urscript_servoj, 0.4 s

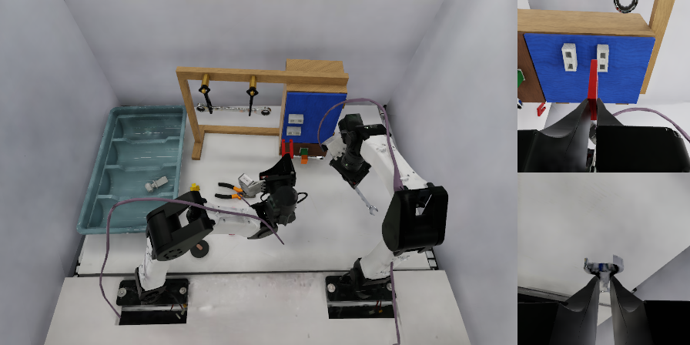R joints 7 93 76 -65 6 -31, 291 -309 137, 15 -9 -98, 60 -79 16, 12. L joints -68 115 66 49 -74 -92, 331 -89 223, 99 11 0, 0 3 100, 8. Camera -167 10 942, 53 -2 -85, -2 -100 1
servoj([0.1137, 1.6258, 1.3324, -1.1423, 0.1055, -0.5488]) # right
rq_move(223) # right
servoj([-1.1858, 2.0087, 1.1467, 0.8489, -1.2897, -1.6062]) # left
rq_move(234) # left

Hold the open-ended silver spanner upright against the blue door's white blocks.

servoj([0.2423, 1.4841, 1.3659, -0.9349, 0.0926, -0.2170]) # right
rq_move(255) # right
rq_move(255) # left
